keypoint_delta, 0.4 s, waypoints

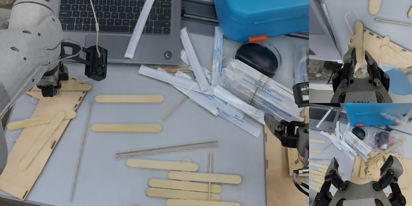R 270 879 334, -12 58 81, 99 0 14, 126. L -215 1007 439, 0 100 1, 1 1 -100, 25. Camera 1023, 0 93 37, 100 0 0

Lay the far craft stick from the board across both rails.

L500501501499500515500500486
